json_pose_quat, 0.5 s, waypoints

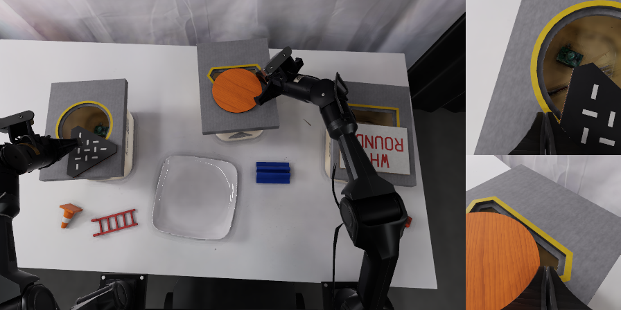R 579 -52 174, 56 62 -56, 74 -67 0, 0. L 347 446 191, 41 16 -90, 35 -94 -1, 0. Camera 148 3 859, 29 2 -96, 4 -100 -1
{"right": {"position": [0.579, -0.052, 0.174], "rotation": [0.191, -0.806, -0.360, -0.430], "gripper": 0.000}, "left": {"position": [0.347, 0.446, 0.191], "rotation": [0.045, -0.958, -0.174, -0.225], "gripper": 0.000}}

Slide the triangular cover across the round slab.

{"right": {"position": [0.581, -0.054, 0.166], "rotation": [0.182, -0.811, -0.354, -0.429]}, "left": {"rotation": [0.041, -0.957, -0.173, -0.229]}}
